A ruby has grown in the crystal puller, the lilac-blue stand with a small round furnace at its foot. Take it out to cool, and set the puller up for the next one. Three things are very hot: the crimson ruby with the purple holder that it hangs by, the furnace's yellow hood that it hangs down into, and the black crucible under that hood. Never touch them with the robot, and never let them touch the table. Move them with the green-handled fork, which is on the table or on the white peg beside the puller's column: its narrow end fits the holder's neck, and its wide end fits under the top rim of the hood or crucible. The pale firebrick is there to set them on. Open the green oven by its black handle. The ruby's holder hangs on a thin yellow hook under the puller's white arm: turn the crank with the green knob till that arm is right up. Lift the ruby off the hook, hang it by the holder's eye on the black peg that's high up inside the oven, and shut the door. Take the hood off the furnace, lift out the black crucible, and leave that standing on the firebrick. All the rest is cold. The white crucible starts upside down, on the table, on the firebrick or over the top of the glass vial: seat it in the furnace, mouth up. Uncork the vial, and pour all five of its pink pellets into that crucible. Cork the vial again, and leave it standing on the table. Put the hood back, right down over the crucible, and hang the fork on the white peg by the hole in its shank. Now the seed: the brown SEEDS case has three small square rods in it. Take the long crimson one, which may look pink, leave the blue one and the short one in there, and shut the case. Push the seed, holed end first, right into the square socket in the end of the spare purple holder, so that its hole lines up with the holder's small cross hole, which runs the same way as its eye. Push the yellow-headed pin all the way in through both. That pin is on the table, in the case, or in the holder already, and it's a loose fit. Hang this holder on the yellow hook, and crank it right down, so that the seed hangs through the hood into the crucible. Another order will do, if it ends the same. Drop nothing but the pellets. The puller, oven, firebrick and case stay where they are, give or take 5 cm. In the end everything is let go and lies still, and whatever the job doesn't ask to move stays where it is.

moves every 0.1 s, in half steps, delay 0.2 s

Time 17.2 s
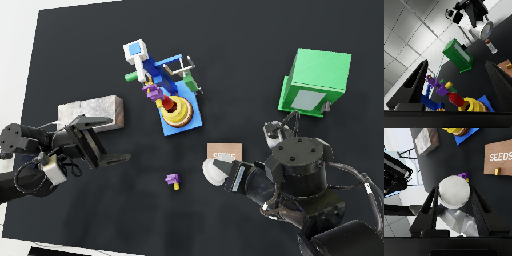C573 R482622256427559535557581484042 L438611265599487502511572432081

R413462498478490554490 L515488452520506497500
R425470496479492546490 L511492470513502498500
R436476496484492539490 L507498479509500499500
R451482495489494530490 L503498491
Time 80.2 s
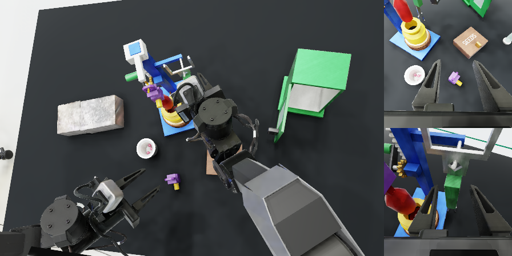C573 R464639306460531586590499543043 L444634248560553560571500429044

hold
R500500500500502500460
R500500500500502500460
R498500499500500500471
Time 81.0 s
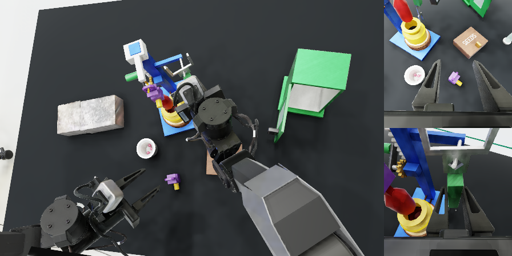C573 R464639306460531586591499542017 L444634248560553560571500429044

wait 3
R499494497 L501490496488504487496
R499488497 L503478491476508472500
R503488492 L496460494467508461500
R502488488 L492452493463508455500
R501486485 L489450494462508452500
R502484484 L490454492460508452500
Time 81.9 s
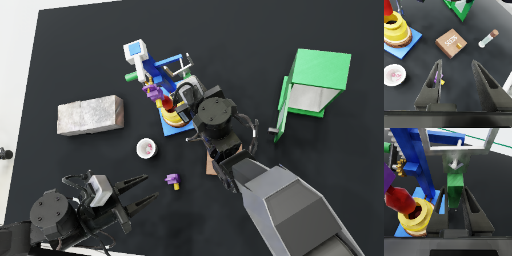C573 R465639306460532586591499542017 L446630244575549543561470427041

R502484482 L490458492459508453500
R504484482 L491460490459510453500
R504488478 L492464493462510459500
R507488475 L492472493465508462500
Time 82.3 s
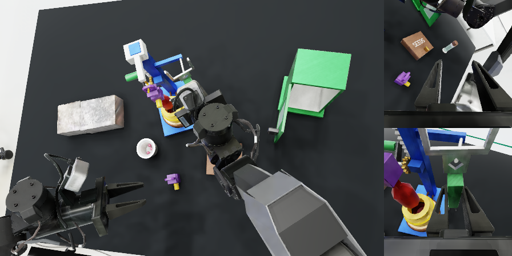C573 R465638303460532586591499542017 L446620241593529522536429439041

R509486458500496506490 L496478494471506468500
R509482446497494509490 L498488493477506477500
R508470424488486521490 L499494496483504483500
R508458407481480534490 L499498497488502487500
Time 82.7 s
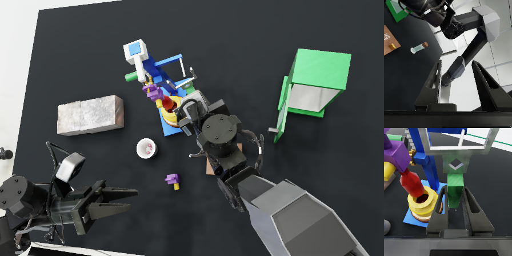C573 R467638296459532585590501543017 L445612238599506511510410457041

R510444402474476542490 L500502500493502495500
R508440403470474547490 L500506500496500499500
R503438410470474549490 L500504500
R500440413470472549490 L502506501
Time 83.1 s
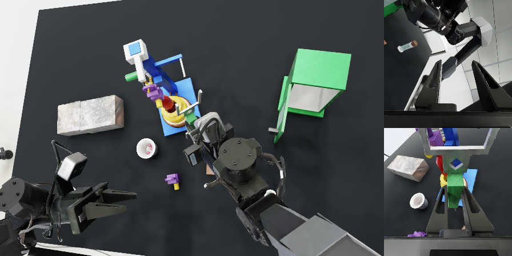C573 R466632278437533571578533554017 L445610237600498509502407464041

R495442420470472549490 L502506501
R491444424470474547490 L502506501
R485448431473474545490
R479450435473472545490
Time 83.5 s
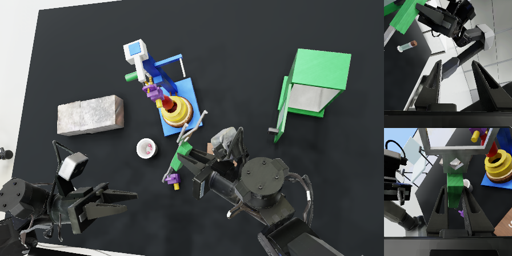C573 R464621260415521548547570554017 L445611237600498509502407464041

R477460447475476540490
R475468457479478535490
R477478470484482526490
R479488482488488517490
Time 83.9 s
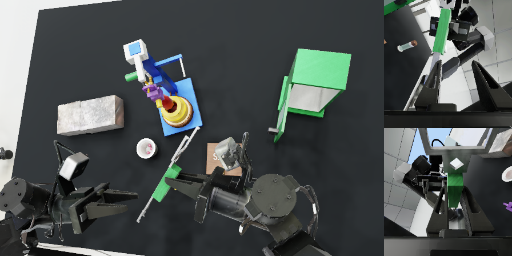C573 R460611248404499530512590543017 L445611237600498509502406465041

R486490491494492511490
R489492494497494508490
R494494498
R497496497
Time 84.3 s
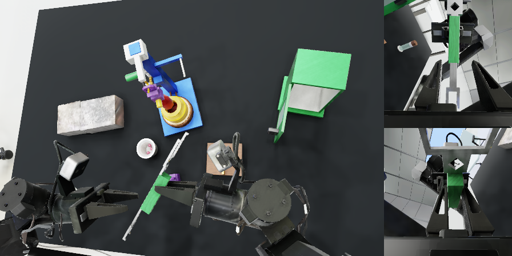C573 R457609245403490523499593536018 L445611237600498509502406465041

R499496497
R499496497
R499496496
hold
hold
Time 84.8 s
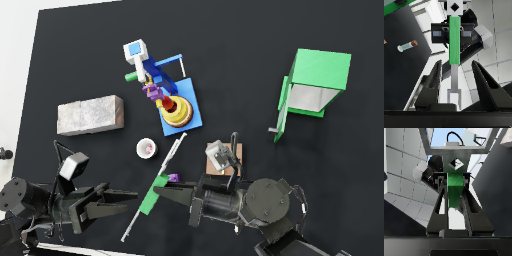C573 R456609245403490522498594535018 L445611237600498509502406465041

hold
L510498502
L520498503502500501500
L529498502
L530500500
L527502497
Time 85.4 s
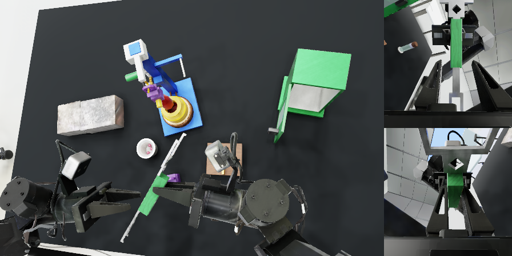C573 R456609245403489522497594535018 L447611238599498510502407465041

L518502496
L516498497
L515498499
L517498500
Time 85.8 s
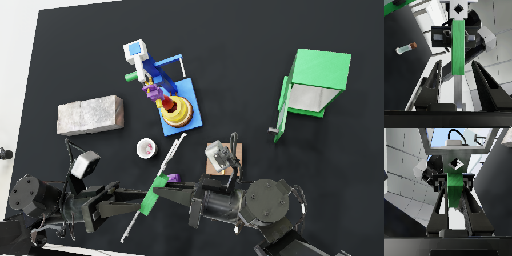C573 R456609245403489522497594535018 L451612238600499510502406465041

L515500499
L513498498
L511498498
L507498498
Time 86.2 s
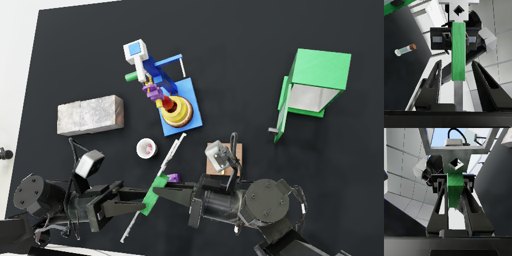C573 R456609245403489522497594535018 L454611239600499510502406465041

L505500498
hold
hold
hold
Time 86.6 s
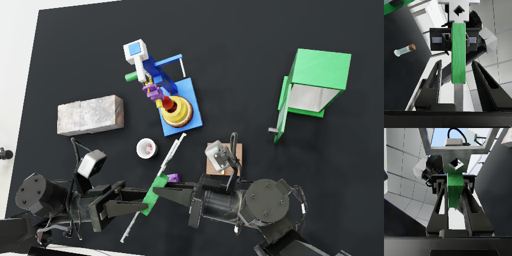C573 R456609245403489522497594535018 L455611239600499510502406465041

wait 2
L500500500500500500460
L500500500500500500460
L500500500500500500475
L500500500499498502483
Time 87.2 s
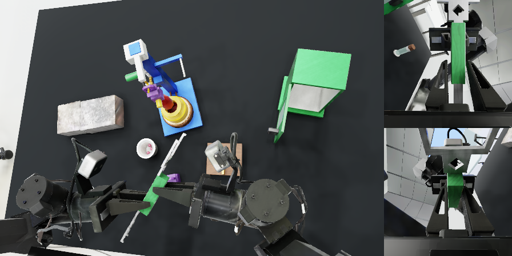C573 R456609245403489522498594535018 L455611238600498509502407464021

L500500500500498500483
L500500500500500500483
hold
hold
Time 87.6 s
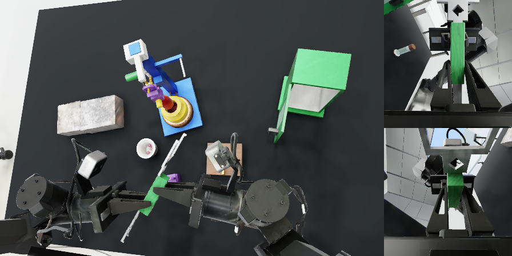C573 R456609245403490522498594535018 L455611238600499510502406465018

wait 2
R499500502500500500523
R499500502500500500523
R504502501500502500517
R510502502
R523506500
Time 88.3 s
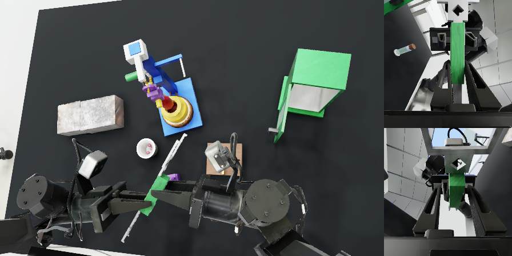C573 R456608245403489521497594535037 L455612238600499510503406465018

R536508496
R538510495487502495500
R536512494476502496500
R525506494462500495500 L490498503504500499490
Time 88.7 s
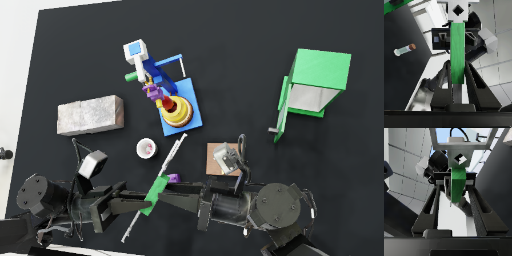C573 R460609243403489521496594534038 L455612238600499510503406465018

R513506494447500494500 L481500506510500502490
R504500495441500493500 L462504516526498505490
R500498494441500493500 L447504523540498506490
R498500493439498493500 L444504526553496506490
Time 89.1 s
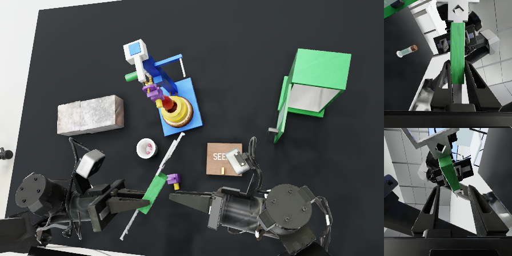C573 R464611241402500521500600500038 L453612239600499509503409458018

R498500493439498493500 L446506525560494509490
R498500493437498492500 L459510519562496510490
R498500493436498494500 L467510514562496510490
R498504495441498493500 L480512508562498512490
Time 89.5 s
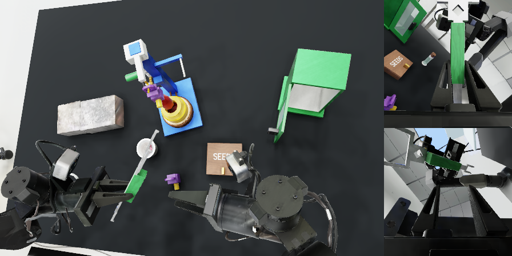C573 R463612239402513516504589454038 L444614243600501510508434425018

R496506494443498492500 L488510504562498512490
R497506497449498494500 L499510497560500511490
R499508497457498495500 L509512493560500511490
R500510500468500495500 L521512484558502510490
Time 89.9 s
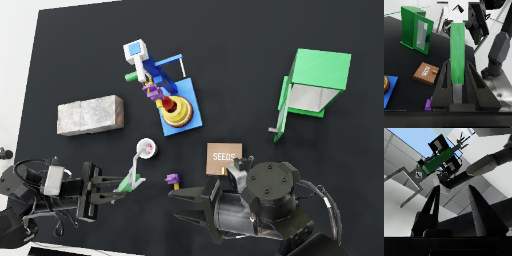C573 R463612238403522507508561421038 L440616245599504512513477404018

R499508502474500495500 L529510479556504510490
R501506504484500496500 L532512476545504510490
R501508504491500497500 L534510476536504507490
R501508504495502496500 L533504478524504504490
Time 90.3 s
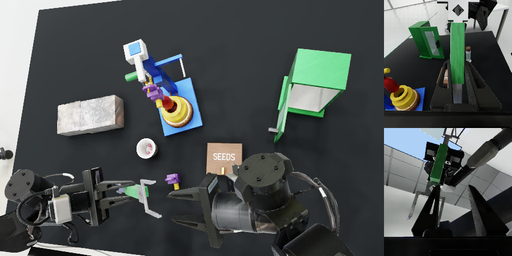C573 R462612236403524500510542410038 L444618243599506515513522403018

R501506504 L532504482516502504490
R501504503 L524500485510502502490
R503506503 L517500489506504500490
R501506503 L508498496
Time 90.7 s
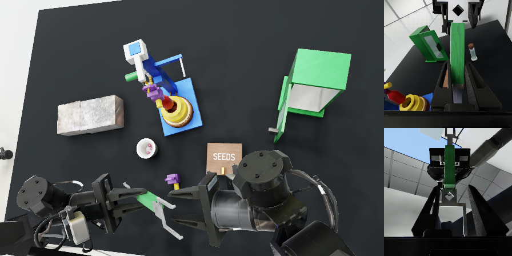C573 R462612237403525500511540409038 L450620239599508515511538408018

R501504503 L504498499
hold
hold
hold
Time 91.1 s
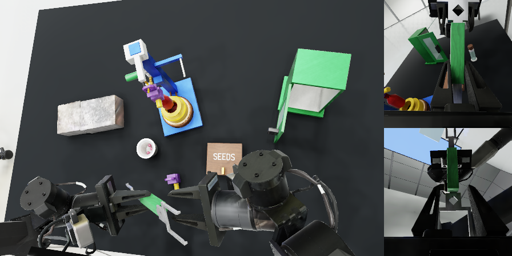C573 R462613237403525500511539409038 L451619238599508514510541409018

hold
R490504498
R480506497
R470508494
R471510492
R473510492
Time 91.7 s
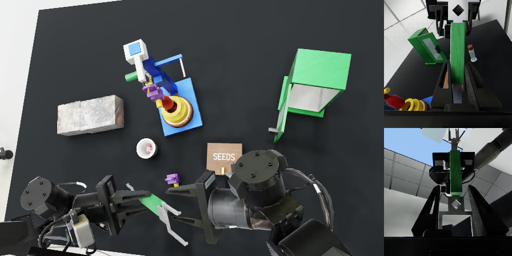C573 R460613238403526502509540409038 L451619238599508514510541409018

R483506494
R485504495
R485504495
R482504496502498501500
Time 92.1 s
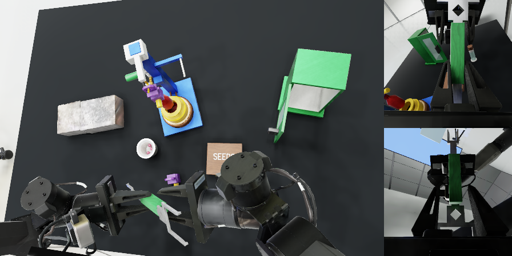C573 R456615237403526501510540409038 L451619238599508514510541409018

R485504495
R487504495
R489502496
R491502495
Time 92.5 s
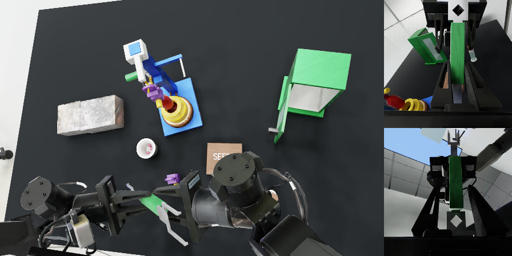C573 R454615238403526501510540409038 L451619238599508514510541409018

R495500496
R497498497
R498498495
R498500495
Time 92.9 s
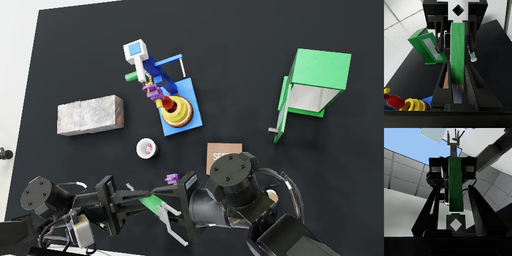C573 R453616237403526501510541409038 L451619238599508514510541409018

R498500495
hold
hold
R500500500499500502461
R500500500499500502461
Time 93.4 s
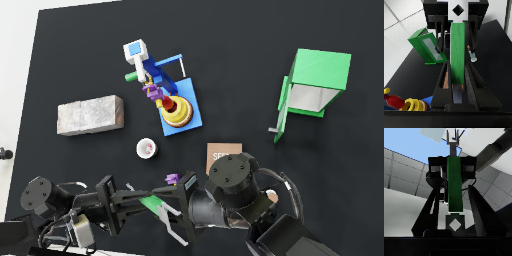C573 R453616237403526501510541409038 L451619238599508514510541409018

R500500500500500500476
R500500500500500500483
R500500500500500500483
R502500501500500500483
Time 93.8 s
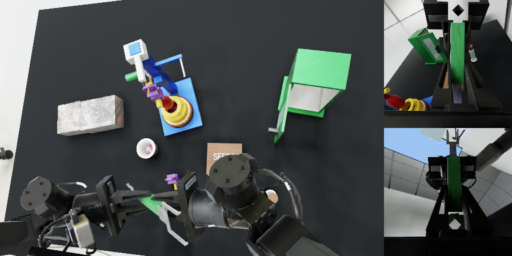C573 R452615237403525501510540409018 L451619238599508514510541409018

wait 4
L500500500500500500520
L500500500500500500520
L500500500500500500515
hold
hold
hold
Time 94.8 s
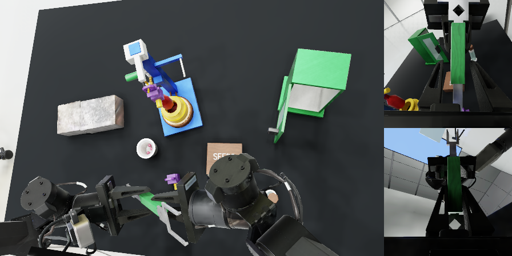C573 R453616237403525501510540409018 L451619238599507514510541409036

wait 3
L498500499
L496500499
L484500496
L474498495498500499500
R506498500510498495490 L457496506496496499500
R513498500520496490490 L448494520496490501500
R522498504535492481490 L449494558496476501500
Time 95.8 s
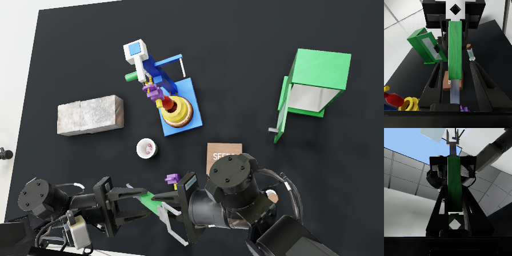C573 R453616236403526500511541409018 L449620238599508513509539409036

R527496508548490473490 L454496585493466502500
R526496511554488469490 L461500596491464501500
R523494513557486467490 L466502598489464500500
R520496516555484467490 L475504587490468503500
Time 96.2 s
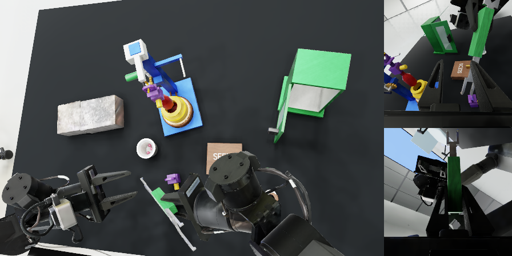C573 R457619237410543503526561425018 L440619249596509528523534409036

R517496517555484467490 L480506573492474504500
R514498520557486467490 L485506554493482502500
R510500519557484467490 L488506540494486500500
R508500520555484467490 L490506526496490501500
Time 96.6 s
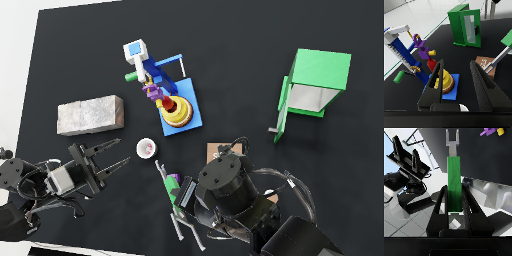C573 R462620242423562517551575459018 L435619264588512546541529414036

R507502522555484467490 L494506517497494501500
R504504523555484465490 L497504508
R501504526555484465490 L497504503
R499506525555482467490 L497504501
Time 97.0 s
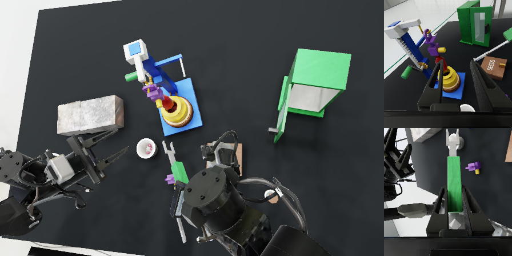C573 R466620248438569537574568497018 L434619269585513551546527416036

R501508528555484467490 L497504501
R500508530553486466490
R497508531552486468490
R495510530546488472490
